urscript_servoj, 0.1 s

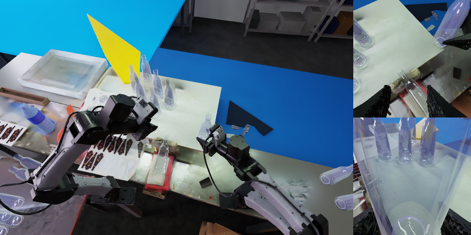R joints 35 38 28 -4 -10 -3, 228 -114 235, 69 68 -25, 71 -71 0, 62. L joints -49 69 101 -74 0 -1, 185 99 379, 48 -55 -68, -75 -66 0, 42. Camera -180 -20 960, 57 4 -82, 5 -100 -1
servoj([0.6196, 0.6683, 0.4878, -0.0705, -0.1693, -0.0447]) # right
rq_move(87) # right
servoj([-0.8636, 1.1983, 1.7564, -1.2989, -0.0025, -0.0113]) # left
rq_move(141) # left

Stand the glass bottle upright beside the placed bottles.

servoj([0.4731, 0.5798, 0.4739, -0.1589, -0.1651, -0.0466]) # right
rq_move(198) # right
servoj([-0.7395, 1.1482, 1.6910, -1.3457, -0.0381, -0.0469]) # left
rq_move(139) # left
